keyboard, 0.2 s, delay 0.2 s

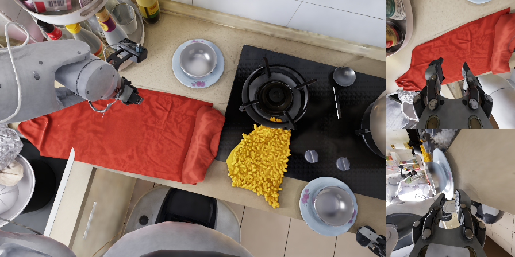R 496 770 -180, -62 50 60, 37 86 -35, 24. L -169 671 202, 15 98 11, 86 -7 -50, 43. Camera 807, 0 99 16, 100 0 0

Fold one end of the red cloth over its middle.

R> d3 r6 s2 l1 L> a10 s7 e1
